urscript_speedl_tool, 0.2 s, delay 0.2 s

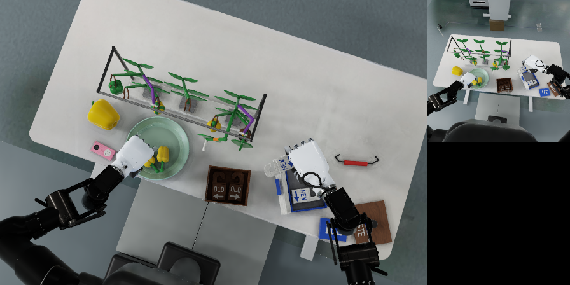R 213 1370 129, -45 89 11, -35 -29 89, 41, tips -27 112 188, -31 175 207, -38 125 157, -59 130 148, -79 136 140. L -206 1498 143, 14 98 -10, 58 0 82, 50, tips 9 107 197, 10 190 202, 23 127 151, 45 133 146, 66 138 140. Camera 1560, 0 99 13, 100 0 0

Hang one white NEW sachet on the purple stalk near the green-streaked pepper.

speedl(in_tool([0.141, 0.042, 0.008, -0.11, 0.03, -0.40]), a=5) # right
rq_move(186) # right
set_thumb([0.000, 0.000, 0.000]) # right
set_index([0.000, 0.000, 0.000]) # right
set_middle([0.000, 0.000, 0.000]) # right
set_ring([0.000, 0.000, 0.000]) # right
set_little([0.000, 0.000, 0.000]) # right
speedl(in_tool([0.000, 0.000, 0.000, 0.00, 0.00, 0.00]), a=5) # left
rq_move(104) # left
set_thumb([0.000, 0.000, 0.000]) # left
set_index([0.000, 0.000, 0.000]) # left
set_middle([0.000, 0.000, 0.000]) # left
set_ring([0.000, 0.000, 0.000]) # left
set_little([0.000, 0.000, 0.000]) # left
